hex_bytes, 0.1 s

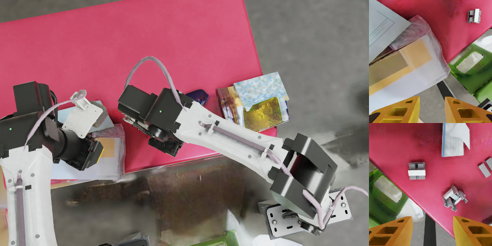R -26 860 141, 1 100 0, 45 -1 89, 38. L -207 804 104, 25 97 5, 87 -20 -45, 22. Camera 959, 0 98 19, 100 0 0

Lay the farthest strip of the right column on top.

8077F77FA8008097FD990800800800800800800C3E
